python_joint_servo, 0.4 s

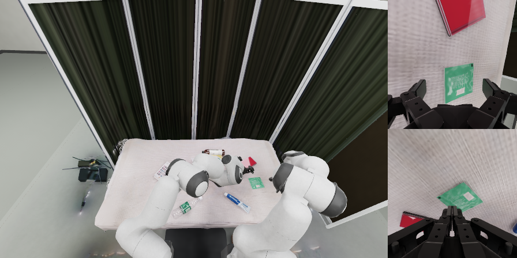R joints -27 19 -12 -127 44 130 3, 451 -510 105, 23 42 -88, -87 49 1, 1. L joints -29 49 -26 -98 -38 175 -61, 492 -348 74, 12 -61 -78, 16 -76 63, 85. Camera -111 48 1163, 70 2 -72, 4 -100 2
right.servo_j([-0.469, 0.327, -0.216, -2.214, 0.760, 2.269, 0.046])
right.gripper.move(0.001)
left.servo_j([-0.503, 0.853, -0.454, -1.709, -0.664, 3.046, -1.060])
left.gripper.move(0.085)

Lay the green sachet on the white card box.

right.servo_j([-0.479, 0.294, -0.218, -2.302, 0.803, 2.335, 0.012])
right.gripper.move(0.000)
left.servo_j([-0.470, 0.837, -0.486, -1.738, -0.668, 3.053, -1.024])
